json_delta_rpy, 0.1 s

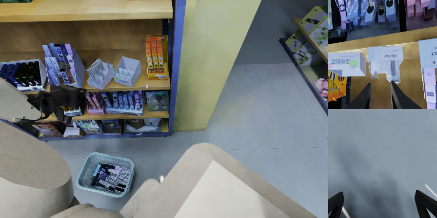R 473 -328 52, 77 -6 -63, 3 -99 13, 89. L 202 599 654, 76 31 -57, -36 93 2, 24. Base. Head 40 58. Camera 106 86 1156, 41 35 -84, 65 -76 0

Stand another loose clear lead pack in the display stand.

{"left": {"position": {"x": -2.1, "y": 0.8, "z": -2.7}, "rotation": {"roll": 0.1, "pitch": 0.6, "yaw": 1.2}, "grip": 0.26}}
